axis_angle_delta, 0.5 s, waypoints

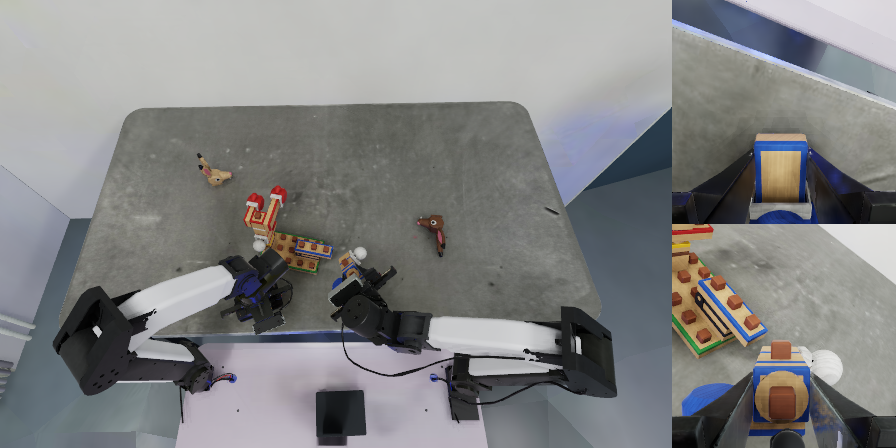R 210 -47 137, 83 29 -48, 50 -78 39, 31. L 156 167 24, 0 0 -100, -39 92 0, 31. Camera -90 -9 918, 48 0 -88, 0 -100 0

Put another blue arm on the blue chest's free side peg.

right position: 0.0 0.0 0.0; gripper: 0.0
left position: 0.8 -1.1 7.0; rotation: -0.12 0.58 0.81 6.5; gripper: 0.0
